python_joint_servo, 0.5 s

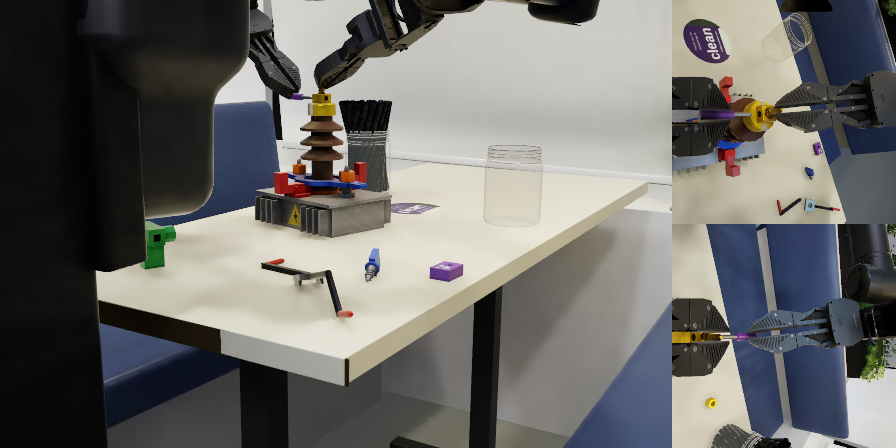R joints -83 -49 77 -113 -80 34 14, 483 66 259, 23 84 -50, 96 -26 0, 9. L joints -81 53 -70 -79 34 5 -83, 505 153 240, -7 -72 -69, -95 27 -18, 10. Camera -680 -699 297, 83 53 -21, 54 -84 0
right.servo_j([-1.440, -0.857, 1.346, -1.966, -1.392, 0.594, 0.246])
right.gripper.move(0.009)
left.servo_j([-1.406, 0.921, -1.216, -1.378, 0.594, 0.090, -1.447])
left.gripper.move(0.010)

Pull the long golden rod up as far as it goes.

right.servo_j([-1.464, -0.853, 1.335, -1.962, -1.417, 0.619, 0.247])
right.gripper.move(0.000)
left.gripper.move(0.000)
